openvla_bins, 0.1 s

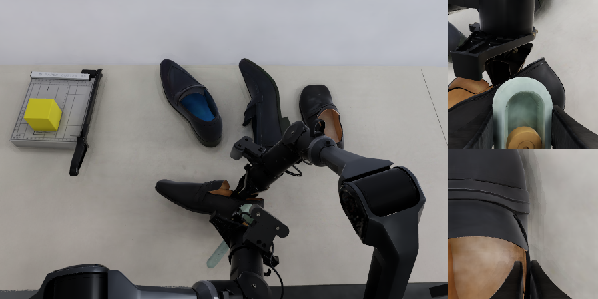R 29 112 859, -63 60 49, 39 -30 87, 5. L 46 152 766, 7 -36 93, 77 62 18, 42. Camera 859, 4 -47 -88

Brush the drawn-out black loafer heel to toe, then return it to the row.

128 128 128 128 128 128 0 118 123 128 124 135 124 0
